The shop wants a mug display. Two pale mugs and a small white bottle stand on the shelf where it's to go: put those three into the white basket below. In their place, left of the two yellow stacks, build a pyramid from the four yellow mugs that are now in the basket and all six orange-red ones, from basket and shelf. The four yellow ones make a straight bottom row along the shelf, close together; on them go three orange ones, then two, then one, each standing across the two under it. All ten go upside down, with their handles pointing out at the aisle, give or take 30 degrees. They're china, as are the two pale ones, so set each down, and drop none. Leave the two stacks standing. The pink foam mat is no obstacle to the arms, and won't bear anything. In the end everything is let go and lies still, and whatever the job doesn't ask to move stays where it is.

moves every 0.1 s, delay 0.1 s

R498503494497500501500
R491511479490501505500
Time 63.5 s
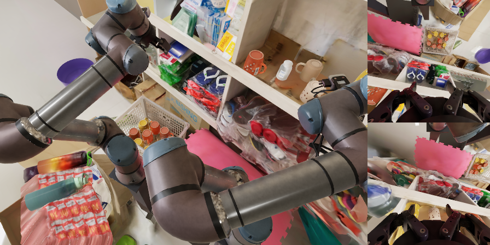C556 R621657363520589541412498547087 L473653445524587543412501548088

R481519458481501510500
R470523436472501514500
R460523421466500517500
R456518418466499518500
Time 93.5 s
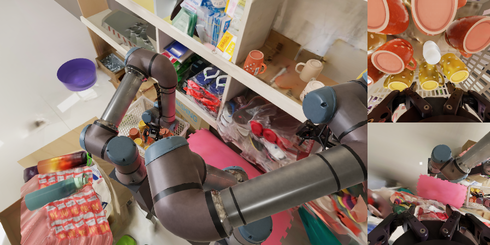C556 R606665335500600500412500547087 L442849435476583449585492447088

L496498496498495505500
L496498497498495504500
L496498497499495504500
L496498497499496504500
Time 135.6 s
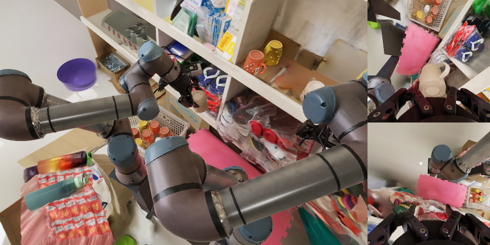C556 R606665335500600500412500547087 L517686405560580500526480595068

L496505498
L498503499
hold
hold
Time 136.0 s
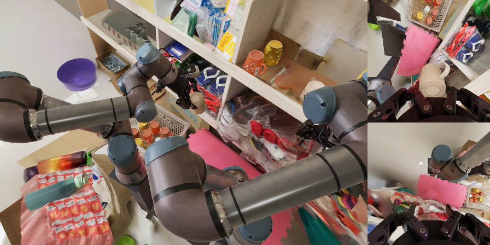C556 R606665335500600500412500547087 L516688404560580500526480594068

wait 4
L501501502
L503505506501501502490
L505512513502502504490
L508520522503503506490
L509529532504504508490
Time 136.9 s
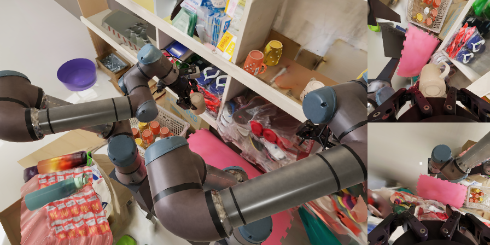C556 R606665335500600500412500547087 L516690405558581500527480594068

L510540542505505511490
L509552552505506513490
L506564560505508515490
L501577567505509517490
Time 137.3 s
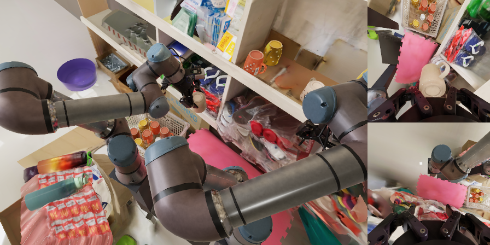C556 R606665335500600500412500547087 L518699414551586501533479592068

L493590573503511518490
L484602576502512519490
L485582559501510514490
L476590558499511514490
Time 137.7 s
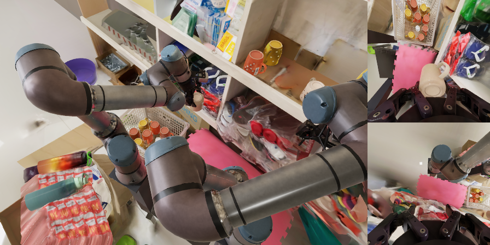C556 R606665335500600500412500547087 L518716429539592500542481589068

L466601557497512514490
L453617558495513516490
L460596545495511512490
L449606541493512512490
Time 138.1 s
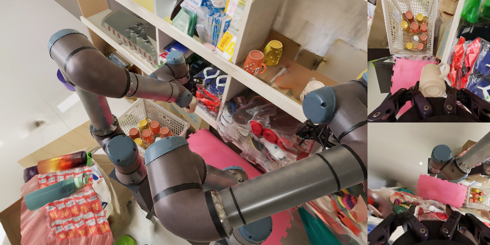C556 R606665335500600500412500547087 L510743445525597495554490584068

L439614535491513511490
L450592526493510508490
L439604520491511508490
L429612512489512507490
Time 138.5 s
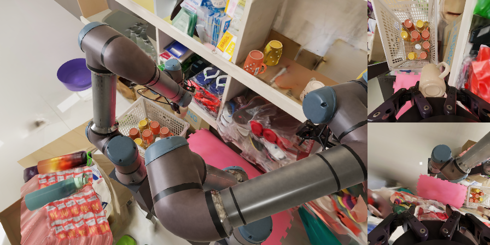C556 R606665335500600500412500547087 L497768453515598487563501578068

L442590507491510506490
L432599499489511505490
L426604489488511504490
L441582489490509502490
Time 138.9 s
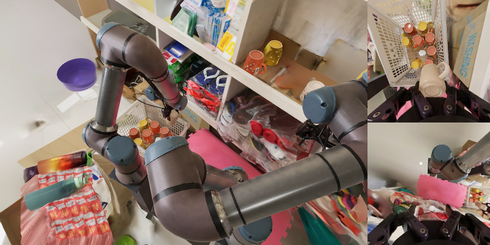C556 R606665335500600500412500547087 L481792455508597477569511571068

L435588480489509502490
L432589471488509500490
L428593463487510500490
L429591456486510499490
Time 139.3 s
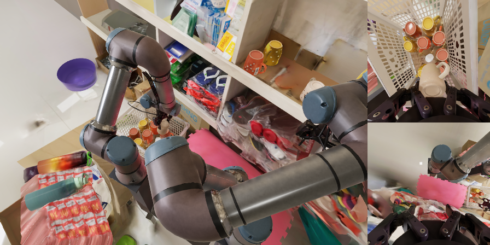C556 R606665335500600500412500547087 L465814450504594467574519564068

L434583453487509498490
L444571454488507497490
L455556460491506497490
L468540469493504498490
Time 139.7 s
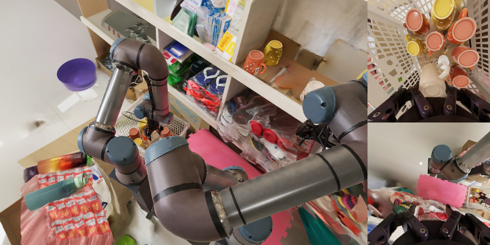C556 R606665335500600500412500547087 L450834439503590457579524556068

L480526480496502498490
L489515489
L494508495
L497504498
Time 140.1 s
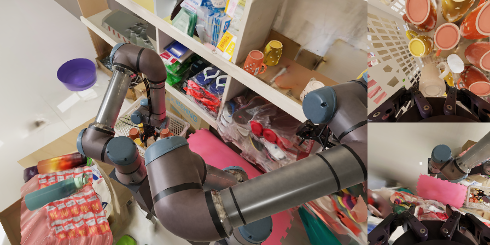C556 R606665335500600500412500547087 L444842433503588453581525553068

L499502499
hold
hold
hold
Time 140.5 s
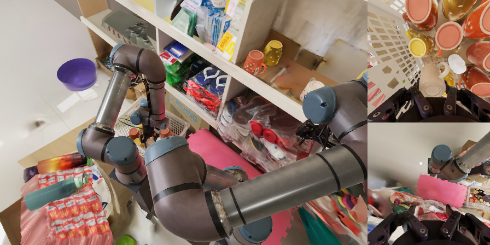C556 R606665335500600500412500547087 L443843433504588453581525553068

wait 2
L500505501501501497490
L500511502501501494490
L499517502502501492490
L499519502502501490490
L499520502503501491490
L499519502504501491490
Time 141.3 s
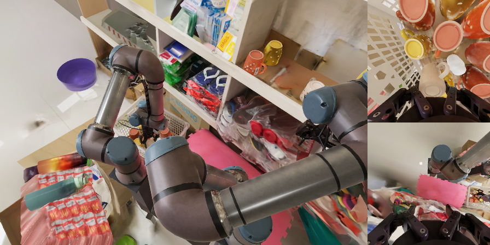C556 R606665335500600500412500547087 L443846433509588454583519552068

L499518502505501492490
L499516502505501493490
L499515502505500494490
L499513502504500495490
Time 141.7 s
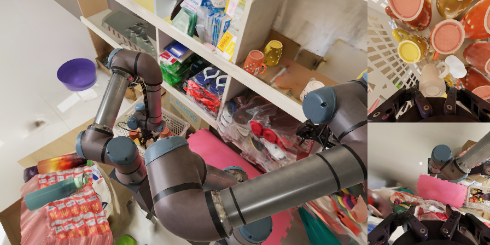C556 R606665335500600500412500547087 L443850434514589457584512552068

L499512502504500495490
L499510501503500496490
L499509501503500497490
L499509501502500497490
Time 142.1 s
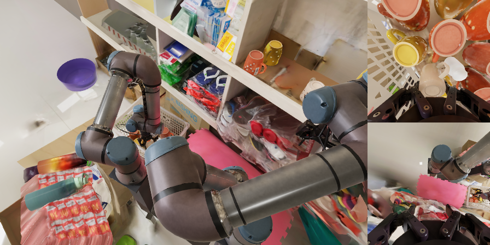C556 R606665335500600500412500547087 L443853435518590460585506553068

L499508501
L499507501
L500507500501501499490
L500506500501501499490
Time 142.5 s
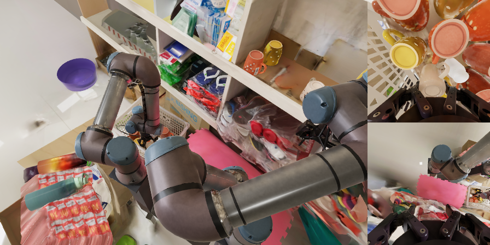C556 R606665335500600500412500547087 L443855435520590462585504553068

L500506500
L500505500502500499490
L500505500
L499504500
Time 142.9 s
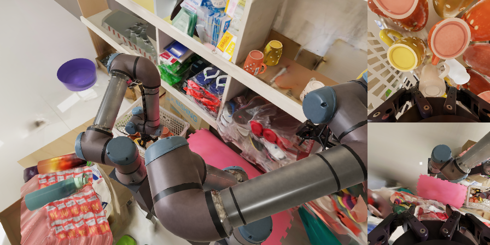C556 R606665335500600500412500547087 L443857435520590462585503552068

L499504500
L499504500501500499490
L500504500
L500505500
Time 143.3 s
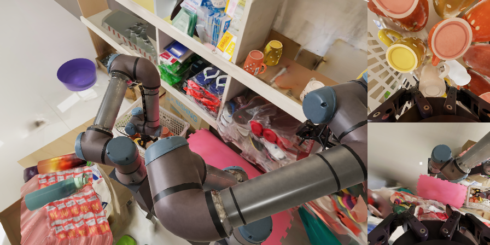C556 R606665335500600500412500547087 L442858435521591464585502553068

L500505500
L500505500501500499490
L499504500
L499503500
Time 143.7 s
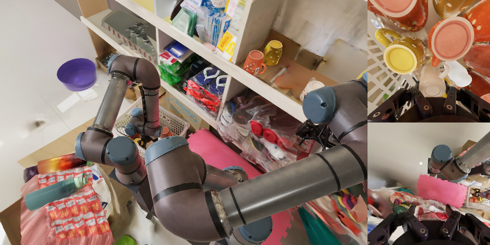C556 R606665335500600500412500547087 L443859435521591464585501553068

hold
hold
hold
hold
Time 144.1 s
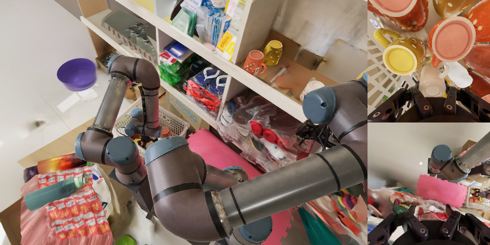C556 R606665335500600500412500547087 L442859435522591465585500553068

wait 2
L500501501501500501490
hold
L500502501
hold
L500502499
L500502499
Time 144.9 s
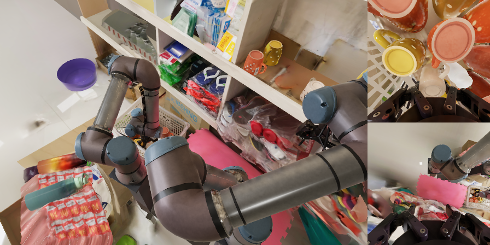C556 R606665335500600500412500547087 L442860436521591466585500553068

L500502499
hold
L500502500
hold
L500502500
hold
L500502500
hold
L500502500
hold
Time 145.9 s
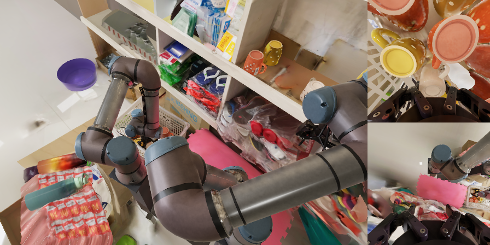C556 R606665335500600500412500547087 L442861435521591465585500553068

L500502500
hold
L500502501
hold
L500502500
hold
L499502500
L500500500
hold
L500499500
L499498500
L499497500
L499496500
L499495501
L499496501
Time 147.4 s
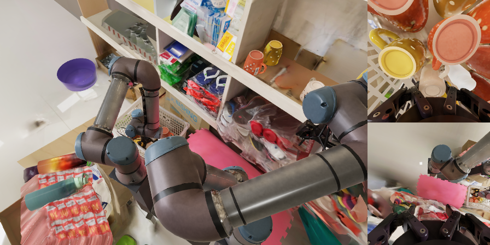C556 R606665335500600500412500547087 L442862435521591465585500553068

L499497501
L500498501
L500498501
L500498501
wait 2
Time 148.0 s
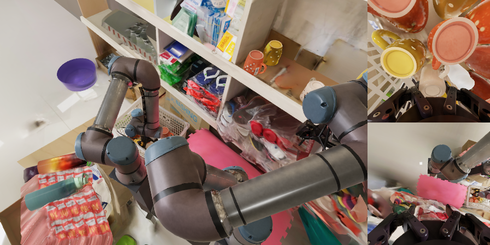C556 R606665335500600500412500547087 L442861436521591465585500553068

hold
hold
hold
L500501500500500500515
L500500500500500500515
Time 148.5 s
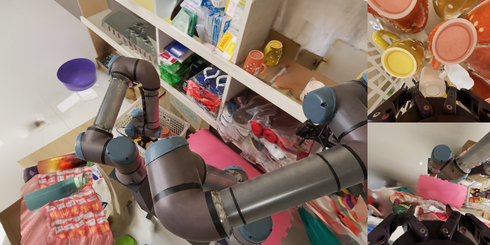C556 R606665335500600500412500547087 L442860436521591465585500553068

L500500500500500500515
L500500500500500500515
L500500500500500500515
hold
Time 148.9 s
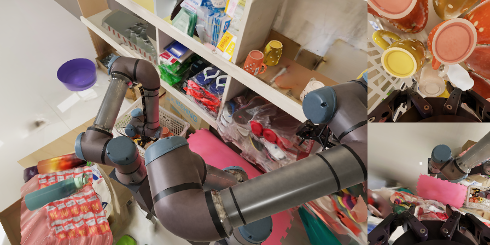C556 R606665335500600500412500547087 L442860436521591465585500553084

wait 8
L500494498499504500500
L499488497498509499500
L503482494495514498500
L506478491492518496500
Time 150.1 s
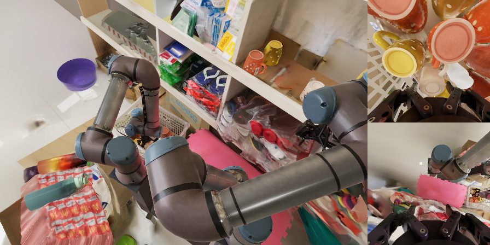C556 R606665335500600500412500547087 L442859435520591464586501550083

L513477494490508496500
L518476498490498497500
L516482501492494498500
L512487502495493499500
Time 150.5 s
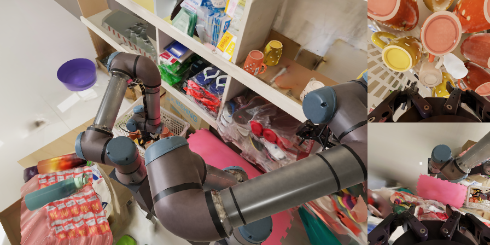C556 R606665335500600500412500547087 L444854434520588456590501543083

L507493502497495500500
L504496502
L502498501
L501499501
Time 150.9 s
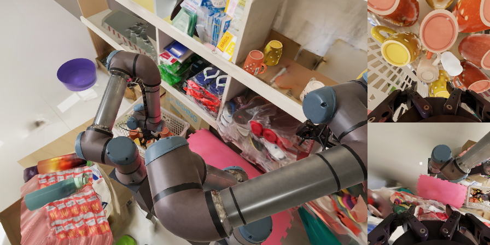C556 R606665335500600500412500547087 L446852434522586454588502547083

hold
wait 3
L510499495499495498500
L531494484494482493500
L550488473489470489500
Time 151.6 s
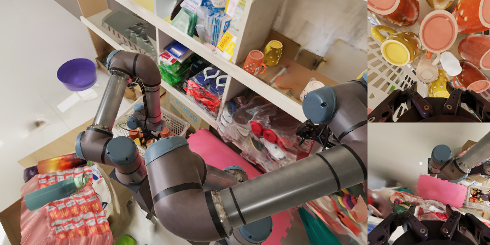C556 R606665335500600500412500547087 L447851434524586454587502549083

L553485469487467488500
L542487475489473490500
L527490483492482493500
L515494489495490496500
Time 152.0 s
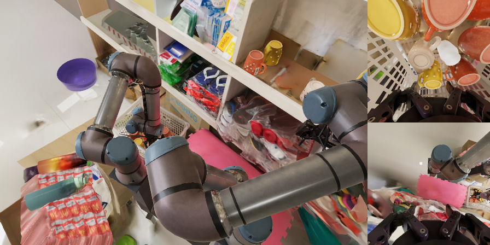C556 R606665335500600500412500547087 L459848429542579455573500568083

L507498493497495498500
L502499495
L500500497
L499501497
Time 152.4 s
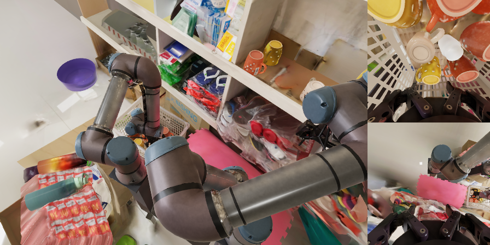C556 R606665335500600500412500547087 L462847428547577456569500573083

L499501498
hold
hold
hold
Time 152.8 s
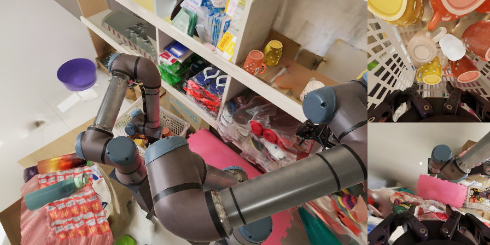C556 R606665335500600500412500547087 L462847427547576456568500573083

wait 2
L501503500501502500505
L503506499500503501505
L504508498500505501505
L505509498500505501505
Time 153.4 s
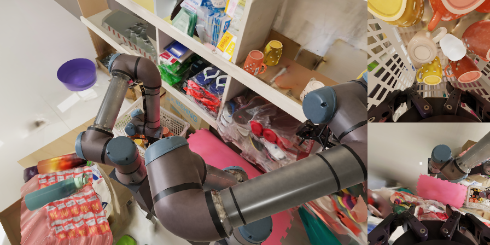C556 R606665335500600500412500547087 L462848426546577455569500572085

L504509497500505501500
L504509497500504500500
L503507498500504500500
L503507498
